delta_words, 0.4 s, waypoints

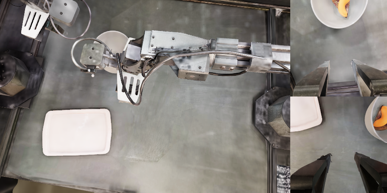R -53 532 173, -29 96 1, 15 3 99, 35. L -215 500 326, 26 96 10, -35 19 -92, 33. Camera 698, 0 97 24, 100 0 0

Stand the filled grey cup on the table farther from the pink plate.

R left 23 down 1 away 37 tipleft 1 close 1 L left 25 up 5 away 11 tipaway 2 ccw 6 tipright 5 close 1
